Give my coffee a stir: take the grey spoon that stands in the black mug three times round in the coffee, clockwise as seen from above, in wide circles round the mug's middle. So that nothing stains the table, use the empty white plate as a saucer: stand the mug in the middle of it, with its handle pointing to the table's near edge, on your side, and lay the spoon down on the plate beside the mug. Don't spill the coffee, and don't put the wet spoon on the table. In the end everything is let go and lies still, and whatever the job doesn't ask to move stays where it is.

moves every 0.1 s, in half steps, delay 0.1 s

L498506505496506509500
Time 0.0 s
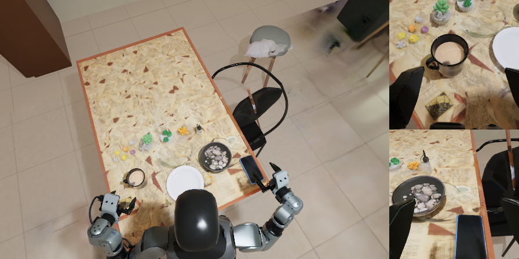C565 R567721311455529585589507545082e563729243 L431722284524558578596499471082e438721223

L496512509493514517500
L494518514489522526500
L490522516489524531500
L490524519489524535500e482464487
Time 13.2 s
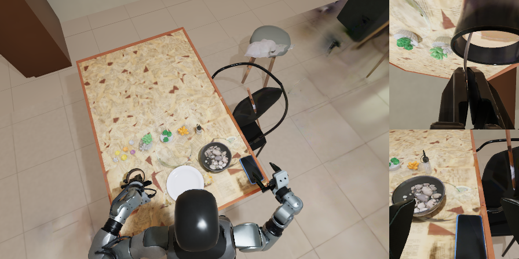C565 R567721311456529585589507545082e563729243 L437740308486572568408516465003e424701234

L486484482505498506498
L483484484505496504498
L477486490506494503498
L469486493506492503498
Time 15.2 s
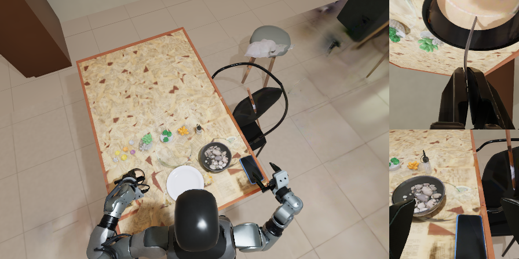C565 R567721311456529585589507545082e563729243 L430739313485570569408515464003e423699237

L527490500504510503498
L523490492504508503498
L521488489504508503498
L512486485506506503498
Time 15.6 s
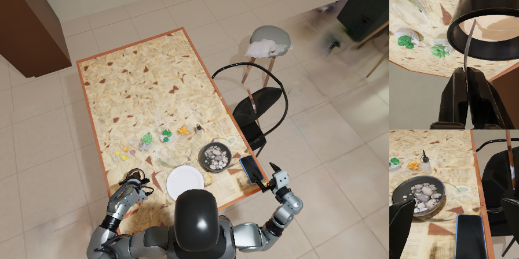C565 R567721311456529585589507545082e563729243 L436740311490571569406516470003e423699236

L505486479505502504498
L501486479505500504498e506500472
L492482484506500503498
L484486481506496503498
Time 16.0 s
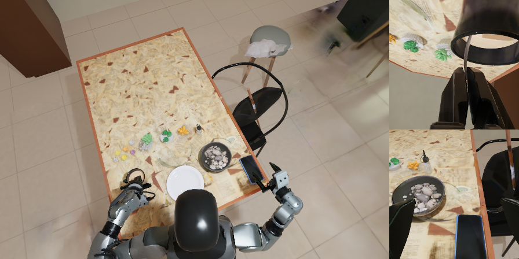C565 R567721311456529585589507545082e563729243 L437740306490572569406516470003e424700232

L481484485506496503498
L476486492505494506498
L469488496505494504498
L467490497505492504498
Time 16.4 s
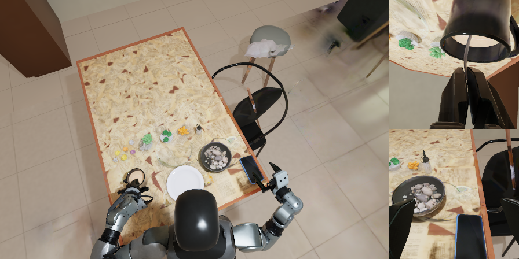C565 R567721311456529585589507545082e563729243 L434739303488570570407516467003e426700227

L462492504504492503498
L462490513504492503498
L463492515502492504498
L471494522
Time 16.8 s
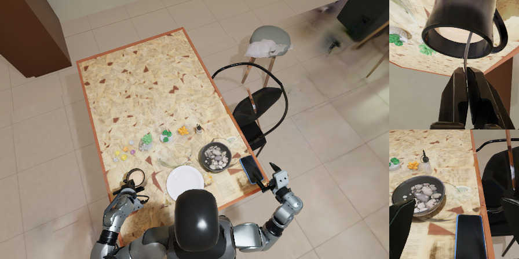C565 R567721311456529585589507545082e563729243 L429739302484570570408516463003e426700226

L475494529
L482496530
L489496531502502499498
L497496533
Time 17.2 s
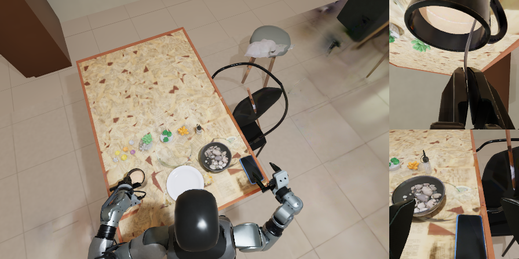C565 R567721311456529585589507545082e563729243 L425739307483570569408514463003e424699230

L501496533502504499498
L510498528502506499498
L517498525502510499498
L521496523502510499498
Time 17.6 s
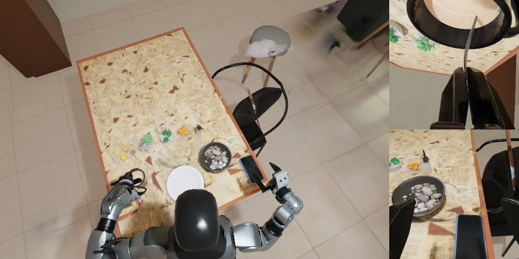C565 R567721311456529585589507545082e563729243 L427739311486570570407514467003e423697235

L525494514503510501498
L528494506503510501498
L530492505503510501498
L523490497503508501498
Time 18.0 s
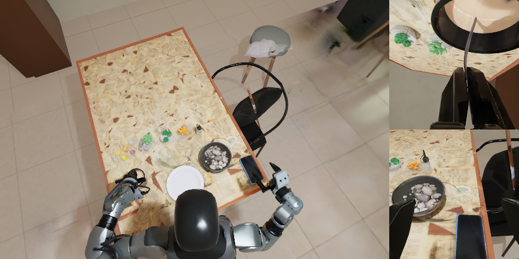C565 R567721311456529585589507545082e563729243 L432740313491570570405515473003e423697237

L520490492504506503498
L517488489505504502498
L513486495506502503498
L503486494505500504498
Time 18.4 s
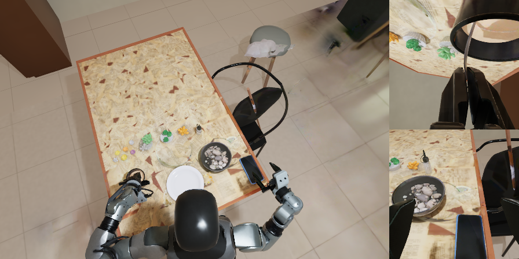C565 R567721311456529585589507545082e563729243 L437740310495571570404517476003e423697235

L498488492505498504498
L494488489504498503498
L495488491505498504498
L496488493505498504498
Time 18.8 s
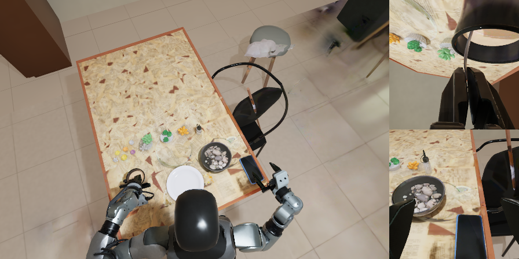C565 R567721311456529585589507545082e563729243 L437740307494571570405517475003e424699232

L496488497505498504498
L492480497507498505498
L485470497510496506498
L482462496513496507498
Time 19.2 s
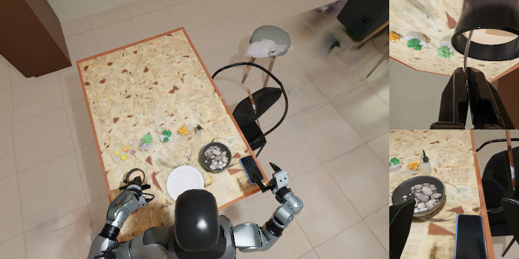C565 R567721311456529585589507545082e563729243 L437738306492570571405517474003e425699230

L484464499512496505498
L488476502509498504498
L493484504505500504498
L496492505
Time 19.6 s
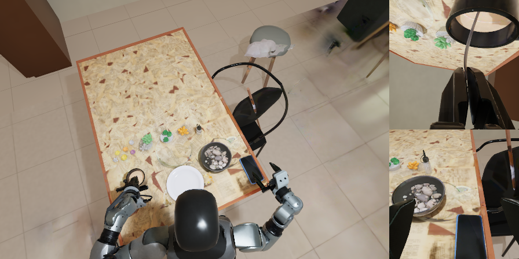C565 R567721311456529585589507545082e563729243 L435734305490566574405516472003e426700227

L496492505
L496494505
L496494505
L497496504
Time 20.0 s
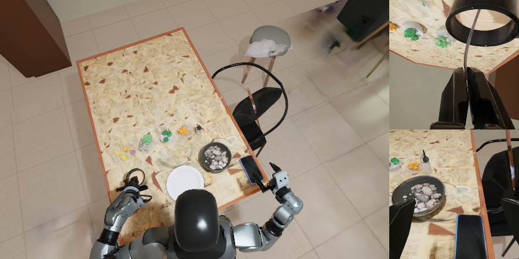C565 R567721311456529585589507545082e563729243 L435734305490566574405516473003e426700227

L497496504
L498498501
hold
hold
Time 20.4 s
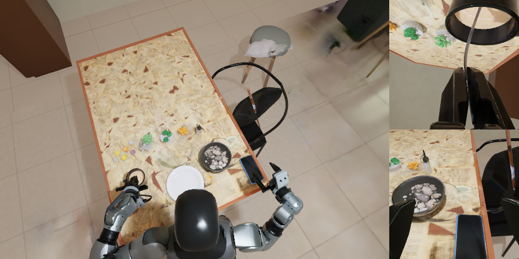C565 R567721311456529585589507545082e563729243 L435734305489566575405515473003e425699227

hold
hold
L492490502498492492498
L485482506497486486498
L487484505496486484498
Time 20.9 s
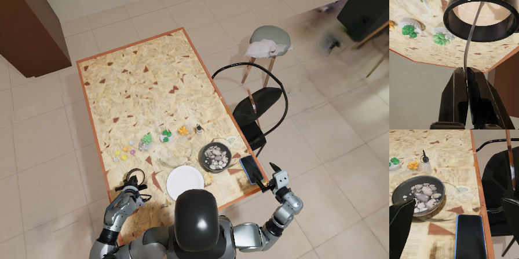C565 R567721311456529585589507545082e563729243 L434732305488565575406516471003e425699227

L486484503494486480498
L484480504493484479498
L484478504492484477498
L483478502492480477498
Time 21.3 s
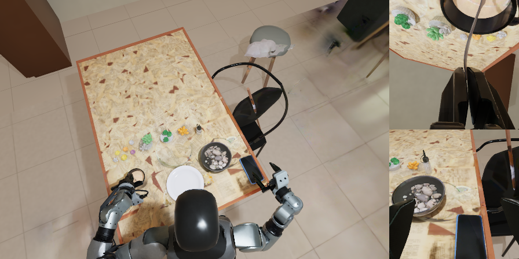C565 R567721311456529585589507545082e563729243 L430729306488569572411524461003e425697229

L483478502493478474498
L485480501494480476498
L483478502494478471498
L481476503494474467498
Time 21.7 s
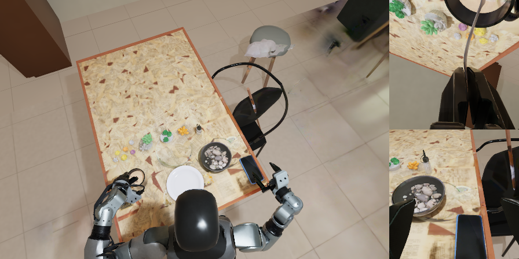C565 R567721311456529585589507545082e563729243 L427726306488573567420533450003e424695230

L488482502496480475498
L489484501495480473498
L489484501496476471498
L491484500495472464498
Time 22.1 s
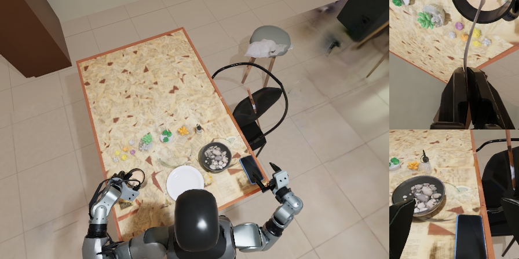C565 R567721311456529585589507545082e563729243 L424723307491577563433542439003e423694232

L495486498494470463498
L500490500493470461498
L504494500493470461498
L512502501491470462498
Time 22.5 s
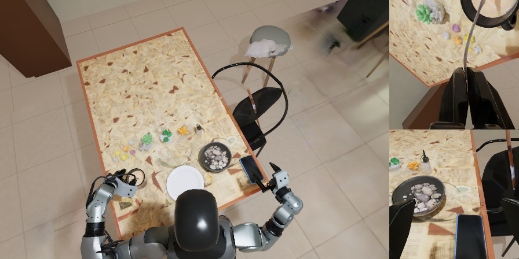C565 R567721311456529585589507545082e563729243 L422722306495581559455551427003e423693233

L515510499489472461498
L521518498489474461498
L526522498489476461498
L520516499491482473498
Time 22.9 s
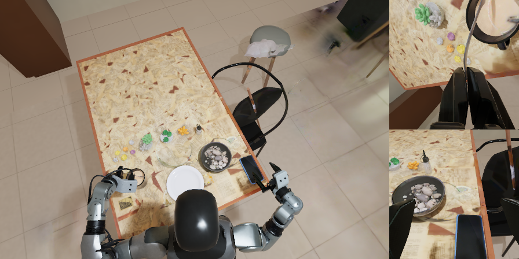C565 R567721311456529585589507544082e563729243 L424724306503584553480553418003e423692234

L522516500492484477498
L524518499494484476498
L527520500495484473498
L526520498495482473498
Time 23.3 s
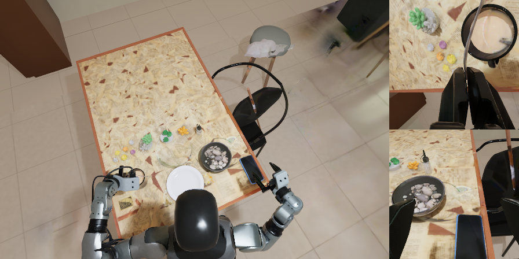C565 R567721311456529585589507544082e563729243 L427727305510586550496550414003e423692235

L528520497494482476498
L529522496494482476498
L521514498497488481498
L521514496497486481498
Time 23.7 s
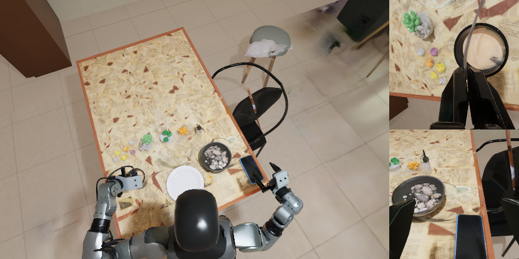C565 R567721311456529585589507544082e563729243 L431731304515586548512547412003e423692235

L524516494497484481498
L530520493496482479498
L527516495496486484498
L527516495496486484498
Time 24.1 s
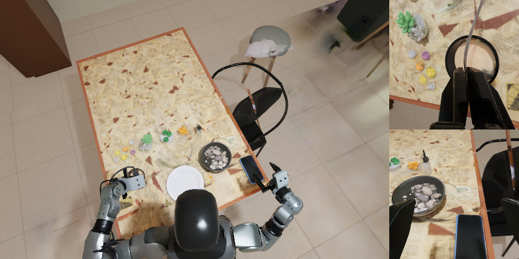C565 R567721311456529585589507544082e563729243 L434734303519586548525543413003e423693234

L527516495495484482498
L530518493494482480498
L528518492493484483498
L529520491492484484498
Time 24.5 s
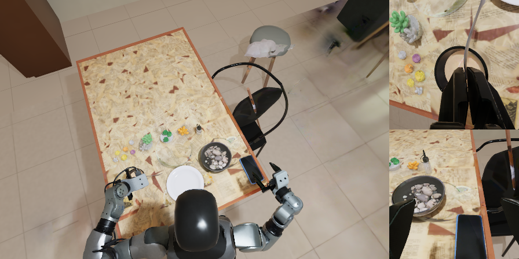C565 R567721311456529585589507544082e563729243 L438737302522585548537538415003e423694234

L530520493493482486498
L534520491492482484498
L533520490492482484498
L533520490490484485498
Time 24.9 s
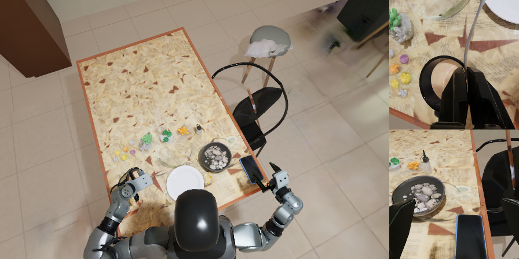C565 R567721311456529585589507544082e563729243 L443740302523585548549532419003e423695236

L533520490488484486498
L532520488486484487498
L531522486486482487498
L531522486486482487498
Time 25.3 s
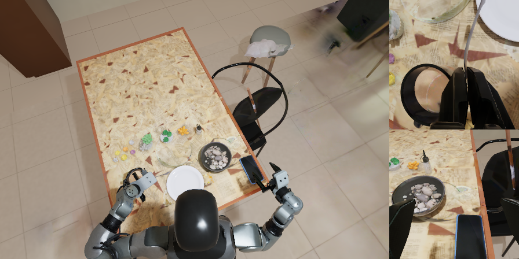C565 R567721311456529585589507544082e563729243 L448742301525585547559525423003e423696239

L534524487486484487498
L534524487484484486498e499492525
L533524485484484486498e499494525
L532526483484484486498
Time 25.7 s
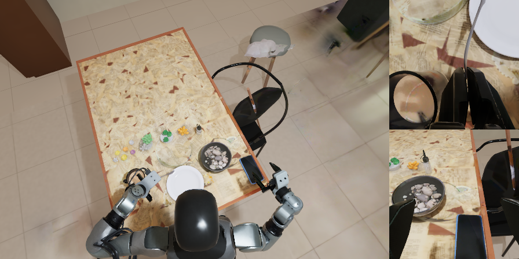C565 R567721311456529585589507544082e563729243 L453745300526586544568516428003e422697243

L532526488485484485498
L531528486486484487498
L529528487486484487498
L525522487488488490498
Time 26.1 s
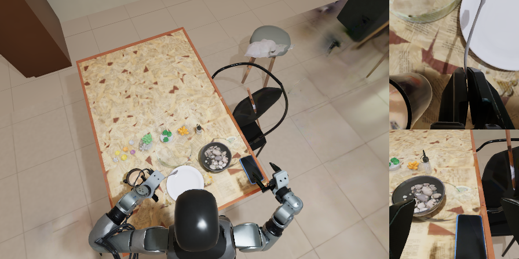C565 R567721311456529585589507544082e563729243 L459749299529586542575507434003e423699246

L520520490489490492498
L518520491491490491498
L519522493493490490498
L518518495494492492498
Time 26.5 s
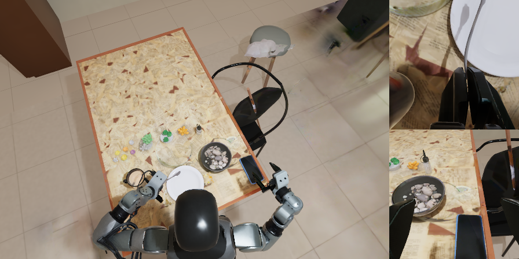C565 R567721311456529585589507544082e563729243 L462753298530587539580500439003e424704248

L519516497495494494498
L517514498495494494498
L515514494495494494498
L513512495496494493498
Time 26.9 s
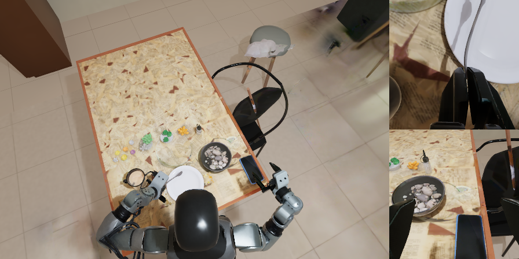C565 R567721311456529585589507544082e563729243 L465756298532587539582495443003e425708249

L512506496497496495498
L511506499
L509508500
L509510500
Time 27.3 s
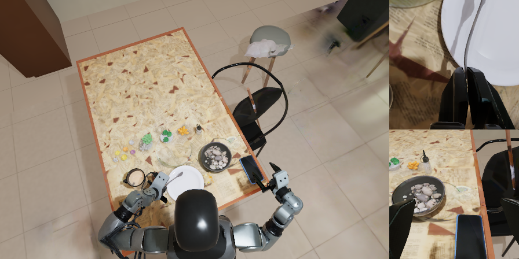C565 R567721311456529585589507544082e563729243 L466757297532587538583493445003e426709248

L505508502501500497498
L505506502
L507506501500498496498
L507508501
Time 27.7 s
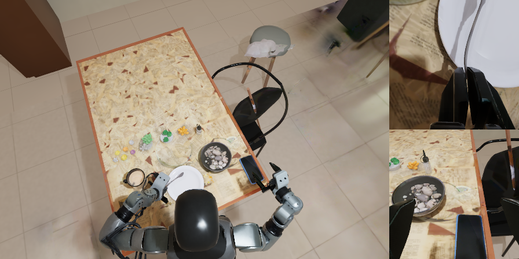C565 R567721311456529585589507544082e563729243 L467759297533587538584492446003e426711248

L504508500
L504508500
L507506501
L507506501
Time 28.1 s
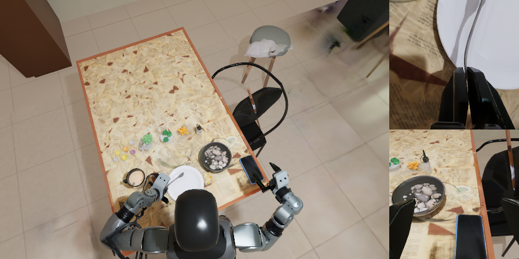C565 R567721311456529585589507544082e563729243 L467760297533586538584491447003e426712248

L507506501499500498498
L505506502
L505506502
L504504503502500499498
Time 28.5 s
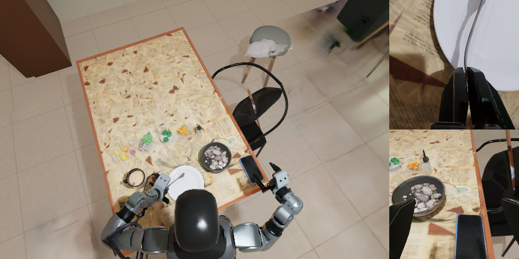C565 R567721311456529585589507544082e563729243 L467762297533587537584490447003e427713248

L505500502
L505500502
L505498502
L505498502
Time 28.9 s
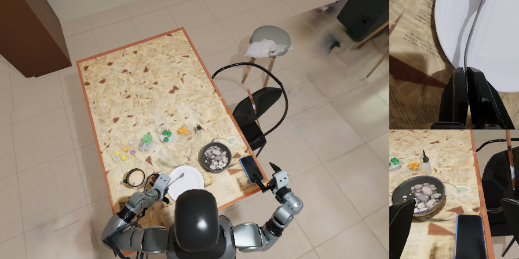C565 R567721311456529585589507544082e563729243 L467762297533587538585490447003e427713248

L504498500
L504498500
hold
hold
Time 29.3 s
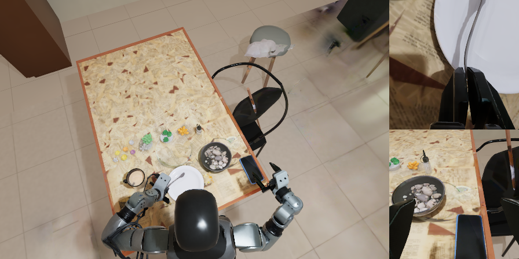C565 R567721311456529585589507544082e563729243 L468762297534586538584490447003e427713248

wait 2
L500504500
L498508501
L498512501
L496514502
L496512502500498500524
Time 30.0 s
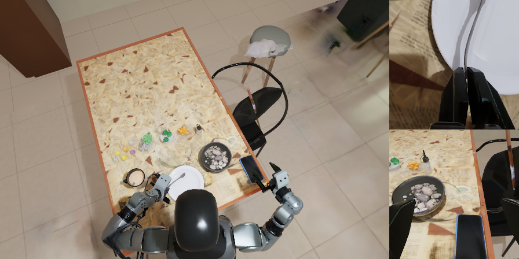C565 R567721311456529585589507544082e563729243 L468763297534586538584490447003e427713248

L497508499498498501524
L497504499498498501517
L496504497
L496502497
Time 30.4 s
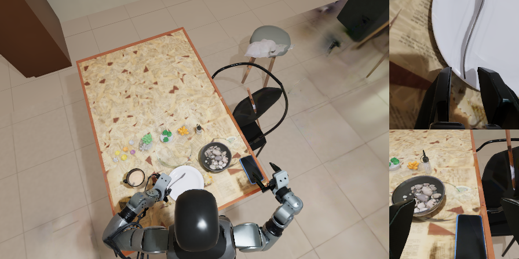C565 R567721311456529585589507544082e563729243 L468764297534586538584490447026e428714248

L497502499
hold
L497490499498506501500
L500476500496512502500
L502466499496516502500
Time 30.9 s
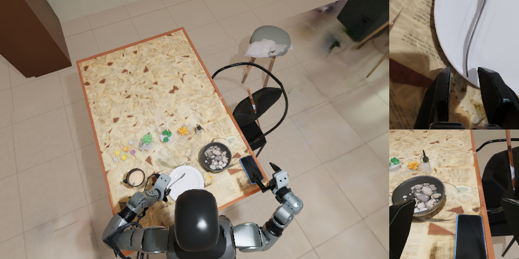C565 R567721311456529585589507544082e563729243 L467763297533587537584491446026e427713248

L504472495496516500500
L503472494494518501500
L504468498493522504500
L503466496491524505500
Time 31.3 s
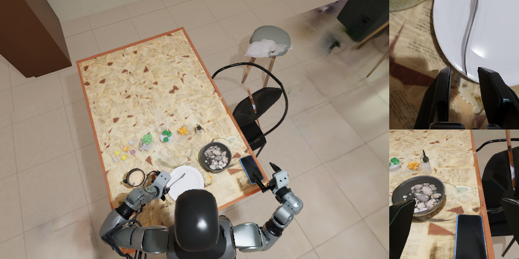C565 R567721311456529585589507544082e563729243 L467758298535588533578492438026e426709252

L502482490490518503500
L497484490488520506500
L497476495489526510500
L493478499490524512500
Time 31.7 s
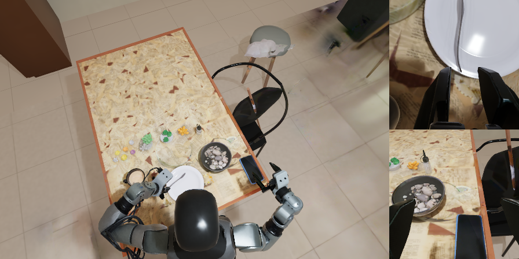C565 R567721311456529585589507544082e563729243 L468753298537590523569490428026e426706257

L488484495488526515500
L489484497487530518500e507460539
L487482500487534523500e509454543
L484490495485534523500
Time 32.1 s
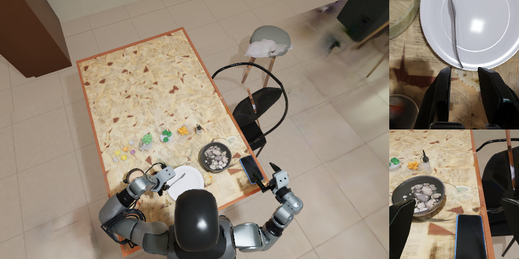C565 R567721311456529585589507544082e563729243 L468748299533594513554492416026e427700264

L485496492484536526500
L485496497487536527500
L485496501490536528505
L485498501491536527505
